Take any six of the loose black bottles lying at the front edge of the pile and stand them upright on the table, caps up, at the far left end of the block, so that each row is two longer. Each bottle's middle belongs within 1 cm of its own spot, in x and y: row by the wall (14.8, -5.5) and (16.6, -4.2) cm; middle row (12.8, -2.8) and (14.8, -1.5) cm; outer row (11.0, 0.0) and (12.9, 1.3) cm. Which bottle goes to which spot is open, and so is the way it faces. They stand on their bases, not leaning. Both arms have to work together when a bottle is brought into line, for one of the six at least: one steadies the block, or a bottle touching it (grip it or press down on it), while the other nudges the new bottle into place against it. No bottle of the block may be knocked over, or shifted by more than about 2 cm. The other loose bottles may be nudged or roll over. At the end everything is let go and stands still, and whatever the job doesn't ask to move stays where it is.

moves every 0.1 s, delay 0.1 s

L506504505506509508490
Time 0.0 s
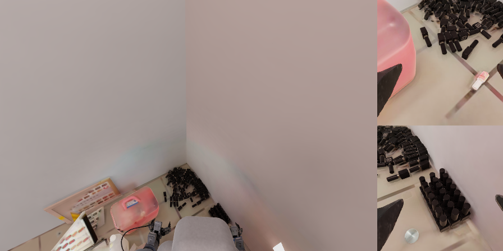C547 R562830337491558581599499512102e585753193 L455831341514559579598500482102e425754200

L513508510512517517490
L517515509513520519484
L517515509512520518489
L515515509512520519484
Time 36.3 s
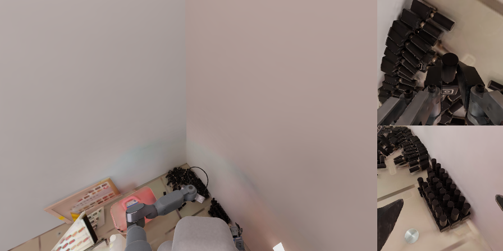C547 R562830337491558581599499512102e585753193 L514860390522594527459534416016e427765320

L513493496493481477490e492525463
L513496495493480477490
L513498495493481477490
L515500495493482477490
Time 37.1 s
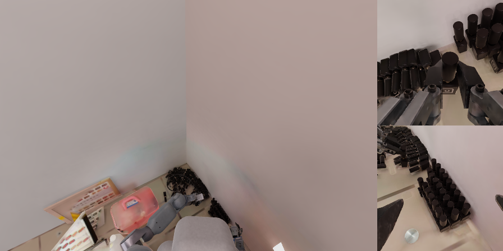C547 R562830337491558581599499512102e585753193 L531856386566565537535517408016e428782289

L512509496493484481490
L513511497495487484490
L512517500497493492490
L513521500498498499490
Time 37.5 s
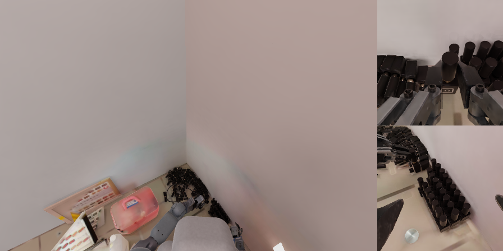C547 R562830337491558581599499512102e585753193 L537860384572553545552500415016e436787281

L514521505e512499517
L515521505e512497520
L507515503
L500506501
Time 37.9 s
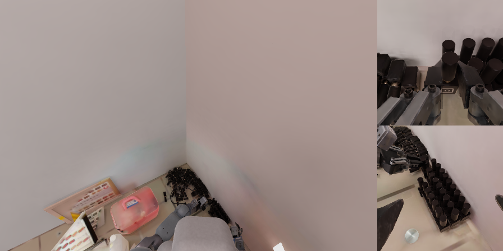C547 R562830337491558581599499512102e585753193 L543867385572553545553500415016e441787285

L498500503
L498499503
L498499502
L499499502
L499499502
hold
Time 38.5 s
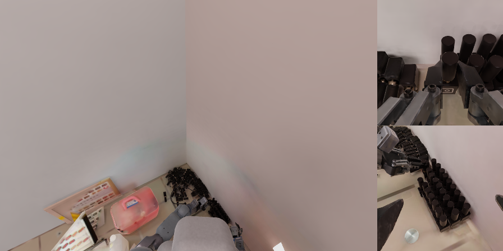C547 R562830337491558581599499512102e585753193 L542867385572554545553500415016e441787286

hold
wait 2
L503504499
L505508498499500501490
L504509498
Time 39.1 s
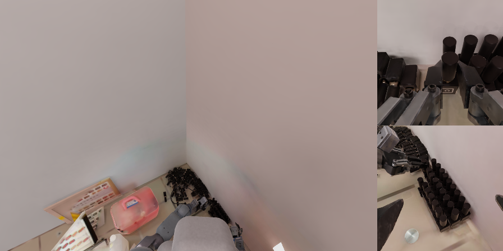C547 R562830337491558581599499512102e585753193 L543869385571554545553500415016e441787286

L502507499
L500505500e495497508
L501503499e493496509
L500502499501501501514
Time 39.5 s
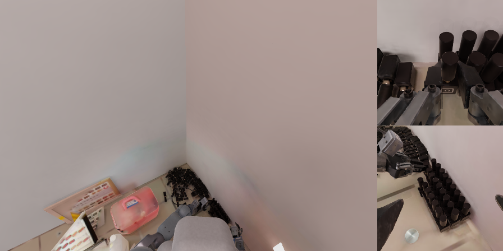C547 R562830337491558581599499512102e585753193 L544870385571554545553500415016e442786288

L500502499500500501507
hold
hold
hold
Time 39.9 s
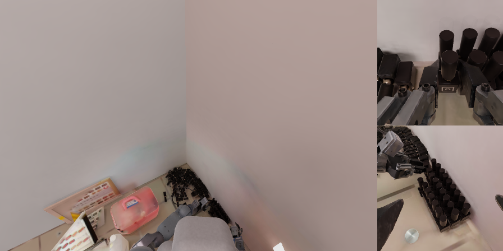C547 R562830337491558581599499512102e585753193 L544871385571555545553500415022e441786289

hold
L495494497
L490487494
L482486494502504504500
L478487495504508508500
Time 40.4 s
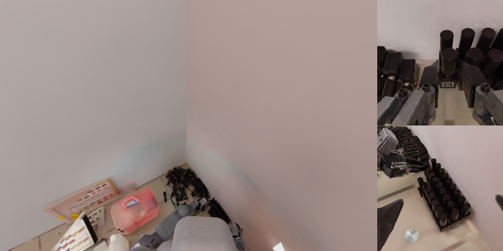C547 R562830337491558581599499512102e585753193 L540868384570556544552501415022e436785288

L469489500507513515500
L464490502509518521500e463479527
L462489505509520523500e465475532
L463490504509520523500
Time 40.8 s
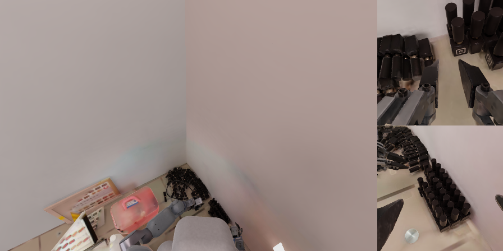C547 R562830337491558581599499512102e585753193 L526866383563569535531520407022e423779293

L464491503509519522500
L463493502509520523500
L462495503509520523500
L463496503509520523500
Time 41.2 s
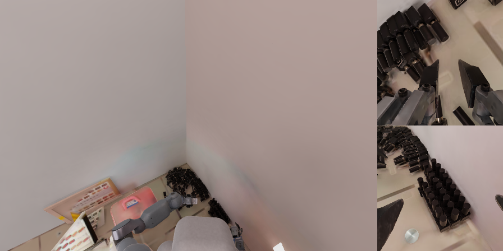C547 R562830337491558581599499512102e585753193 L507863384542586529488537408022e412768305

L461499502509520523500
L462501501509519523500
L461504500508519523500
L463505500508520523500
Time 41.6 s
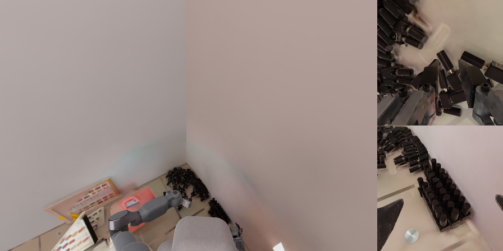C547 R562830337491558581599499512102e585753193 L492864384522593531455538419022e408760312

L461506501508520523500
L461509499508519523500
L461511498508519524500e500494506
L461513497508519524500e501496504
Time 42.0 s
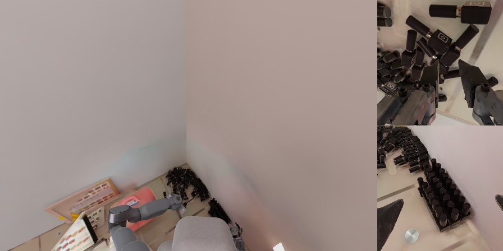C547 R562830337491558581599499512102e585753193 L473866386496591541420522444022e407754318

L463513497507519523500
L461514498507519523500
L461514500508519524500
L462515499508519524500
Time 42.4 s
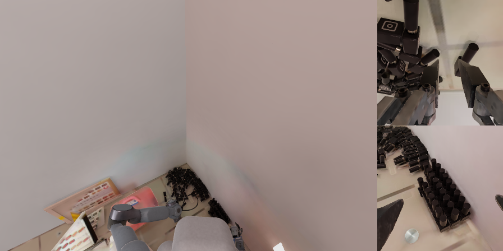C547 R562830337491558581599499512102e585753193 L460870386482583553406500467022e407753319

L474517501504511514500
L483519505500503505500
L493511506
L496504501
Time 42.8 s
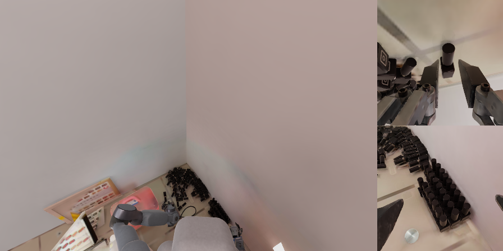C547 R562830337491558581599499512102e585753193 L451876387476576560403485480022e410754320

L499502499
L500502499
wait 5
L499505504
L498511508
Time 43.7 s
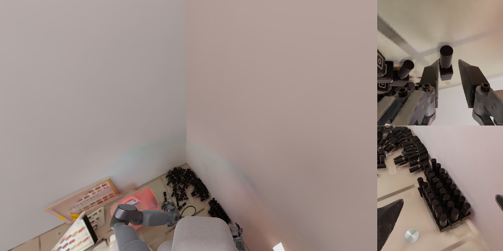C547 R562830337491558581599499512102e585753193 L451877387476576560403485480022e411755320

L496511510
L495510509
L495509508
Re507499502 L496509508
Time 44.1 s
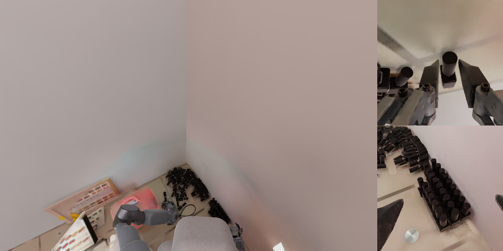C547 R562830337491558581599499512102e585752193 L450882391476576560403485480022e414757320

Re507499502 L497505505500500500490
L498501502500500500490
L499500501500500500493
hold
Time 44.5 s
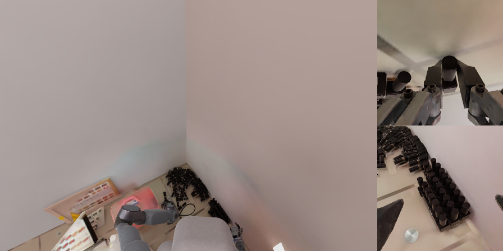C547 R562830337491559581599499512102e587752194 L449884392476576560403485481016e415758320

hold
hold
L499499500500500500490
hold
hold
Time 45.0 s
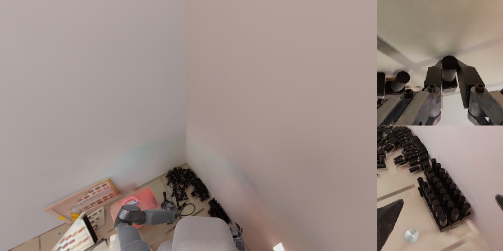C547 R562830337491558581599499512102e587752194 L449884392476576560403485480015e414757320

hold
hold
L504486501
L506472502
L516467501498494493490
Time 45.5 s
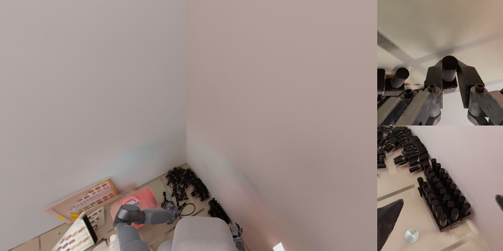C547 R562830337491558581599499512102e587752194 L449879392475576560403484480015e412755321

L523470498495488486490
L530469498493485481490
L531469497492482479490
L532471498492481479490
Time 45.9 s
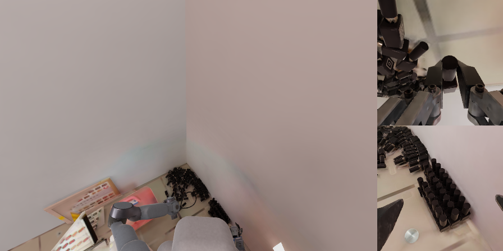C547 R562830337491558581599499512102e587752194 L459868389484587546409505459015e407751320

L533473498492481479490
L533477497492481479490e493506489
L533482496492481479490e495510487
L535489493492481478490
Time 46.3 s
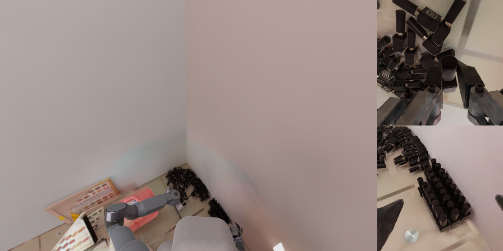C547 R562830337491558581599499512102e587752194 L472859388499594534425522437015e404751318

L535493494492481479490
R494508508498497500486 L536498492491480479490
R488517517496493499486 L538500493491480479490
R486520522496492499477 L537501492491481480490
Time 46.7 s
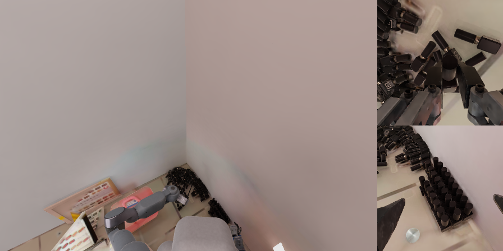C547 R560833340488561578599499517091e588756198 L490857384525594524460532414015e405758312

R486520522496492499484 L536502492490481480490
R485521522496492499478 L537502492490480479490
R486520522496492499485 L536503492491480479490
R486521521495491499478e515520535 L536503490490480479490
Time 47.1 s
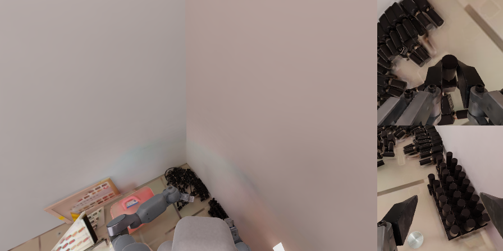C547 R554841347481565573596499526070e592765208 L504856382544587522491529405015e409765305

R486521522495491498484e515519537 L536503490490481480490
R486520522496492498477 L536503491490481480490
R485520521496492499484 L536503490490480479490e525528463
R488521519496493499480 L531508492491483482490e527525467
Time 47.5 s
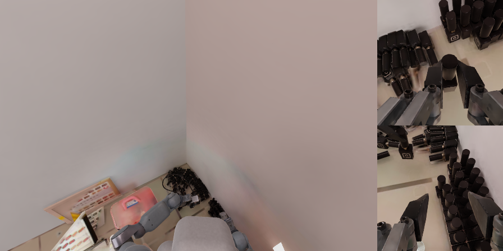C547 R548849356473570566592500538044e596772223 L521856379563573526525513404015e416775295

R490521518496494499487 L528512493493487486490
R492521515497496499492e504509527 L521517498496493493490
R494520513e500508521 L518522499498498498490
R495521510 L515524502
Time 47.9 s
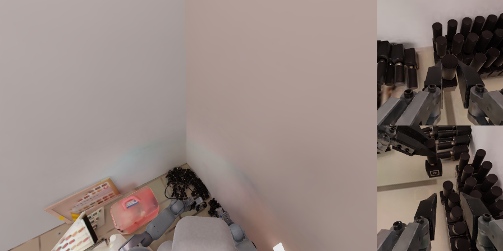C547 R544857363469573561589500545029e597777234 L532861377570564531540500408015e426783287

R494521509 L515523502
R497513505 L508515501
R499505501 L502506500
L499501501
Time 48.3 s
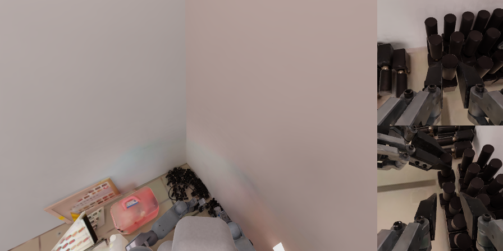C547 R542863366469573561589500545028e595780239 L537867378570564531540500409015e432784289

hold
hold
R498504505 L503503500
R497508509 L505505499500500501490
R497509509 L505505498
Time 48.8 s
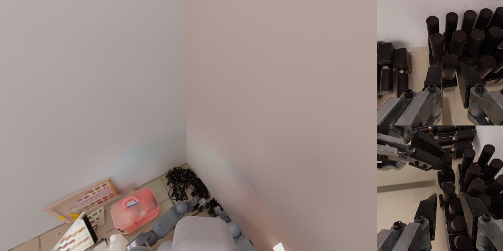C547 R541864367469573561589500545028e594780240 L538868378570564531541500409015e433784289

R498509507 L502505499
R497508506 L500505500
R497508506 L500503500
R498505503500500500488 L501502499500500500514e497497505
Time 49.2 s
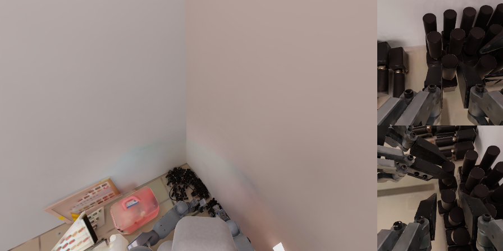C547 R540867370469573561589500545028e593782243 L538870378570565531541500409015e434784290

R500502501500500500488 L500502499500500501507e496497505
R500500500500500500491 L499502499
hold
hold
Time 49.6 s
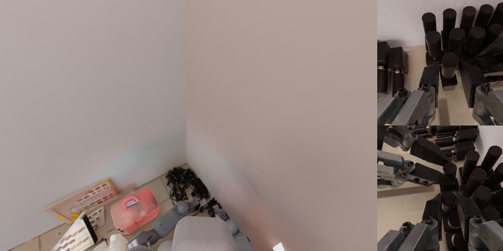C547 R540868371469573561589500545017e592782244 L538870378569565531541501409022e433784291

hold
hold
R500500499500500500493 L495493497
R500500499500500500493 L490486495
R500501499500500500494 L487487497500501500500
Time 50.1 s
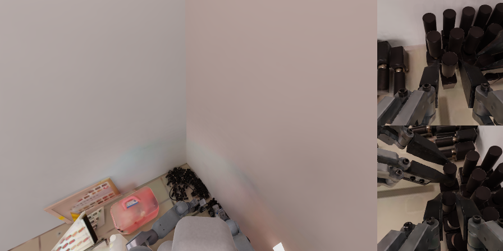C547 R540868371469573561589500545016e592782244 L536868377569565531541501409022e431783291

R500501499500500500494 L488489500500502500500
R500500499500500500494e506498502 L489504510500507501487
R500500500500500500504e507498503 L490516519500511502487
L493527518500511503489
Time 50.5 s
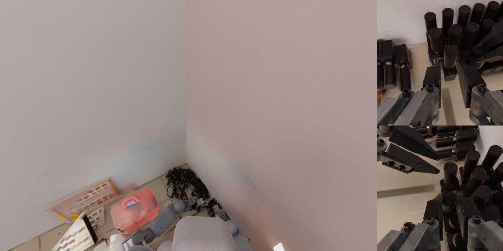C547 R540868370469573561589500545016e593782244 L533868379572566524531501405010e430781295

L498533509499511504500
L502537501498512504493
L503536502499512504500
L498524503499506503500
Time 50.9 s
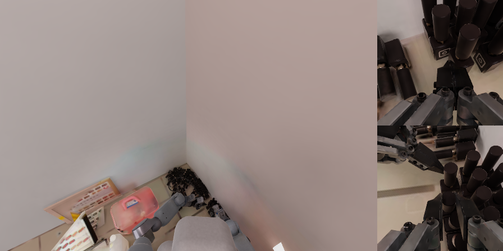C547 R540868370469573561589500545016e594782245 L535878381573568512515501401000e439778306

L494511503
L494504501
hold
hold
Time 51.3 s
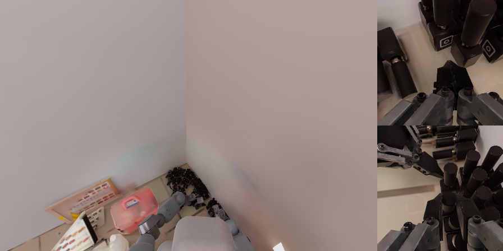C547 R540868370469573561589500545016e594782245 L534883381572569509512500401000e445777311

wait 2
L501500498
L503500496
L504501494
L504501493
L504501493
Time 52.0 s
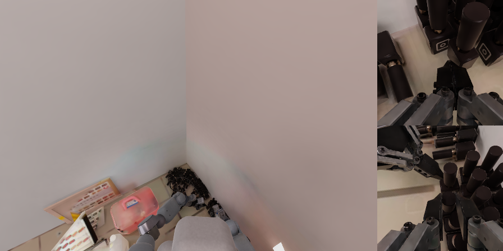C547 R540868370469573561589500545016e594782245 L535882380572569509512500401000e445777310

L504501494
L504501493
L504501493e494499500
L504501493e494499501
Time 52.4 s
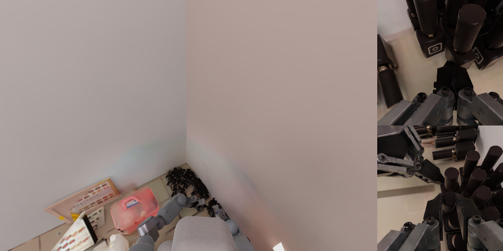C547 R540868370469573561589500545016e594782245 L537882378572569509513500401000e444778309

L501501496
hold
hold
hold
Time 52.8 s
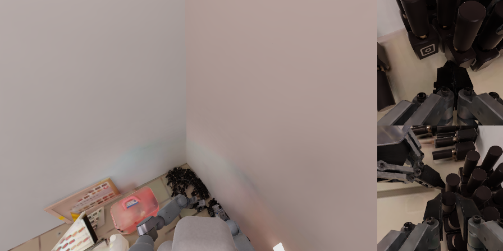C547 R540868370469573561589500545016e594782245 L537883376572569509512500401000e442777309

R500500500500500500514 L493490502
R500500500500500500507 L487481503
R500500500500500500507 L483476503501501501514
L485476501502503502505
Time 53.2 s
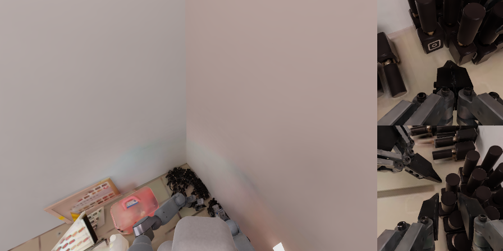C547 R540868370469573561589500545023e594782244 L532877378570570509512500401002e435776309

R501494496 L480478502508512508506
R503488493 L474481502513520515500
R505483489 L473479505515522517508
R507481487 L474479503515523517506
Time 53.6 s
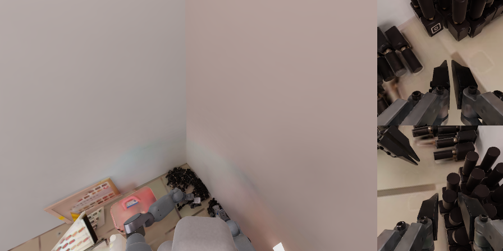C547 R541865369469573561589500545024e596780242 L522871378560580506492513401007e426771311

R509474481500501500515e520484481 L473483501514523517510
R512468476500501500515e524479477 L472485502514523517507
R511465474501499500520 L472489502514523518510
R510465474501499500513 L471492502514523518507
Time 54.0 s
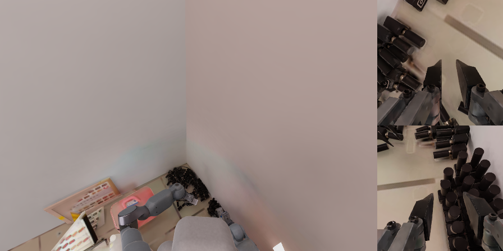C547 R545854361470573561590500544039e603774235 L508865380538592507456525414018e418762318

R512465474500500500519 L472496500514523517500
R511464475500500500513 L470500500514522517500
R507478485500500500508e518480489 L470505498513522518500
R502492495e514489501 L470509498513523518500
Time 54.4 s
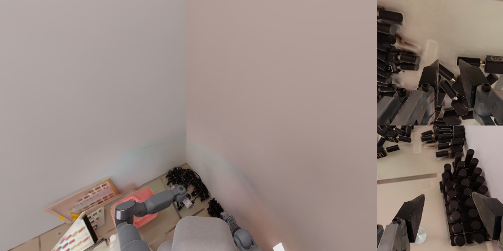C547 R550841351470573561590500544058e611765226 L493865381513597520421523443023e414754323

L470512498513523518500
R498499500 L468514498513522518500
L470515498513522518500
Re509495506 L471516498513522518500
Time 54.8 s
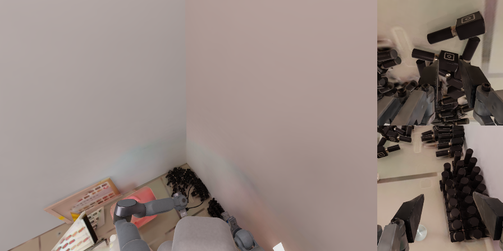C547 R550841350470573561590500545059e614762227 L481870382497592538403507475023e413751325

Re512494507 L481518500507513511500
L492521501501504503500e506510495
L497512505e504509495
L497505500
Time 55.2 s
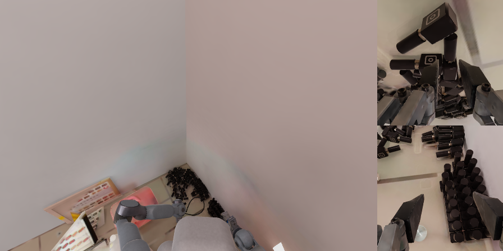C547 R550840351469573561589500545059e615761228 L476875383494589545401499487023e414752325

hold
hold
hold
hold
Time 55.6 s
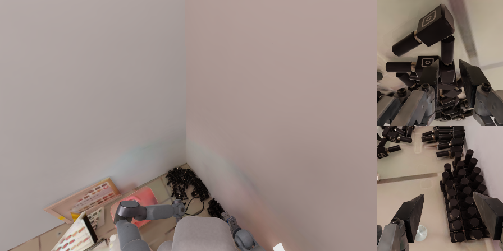C547 R550840350469573561589500545059e616761228 L475876383493589544401499487023e414753324

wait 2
L500507503500498500500
L499513507
L498514507
L495513507
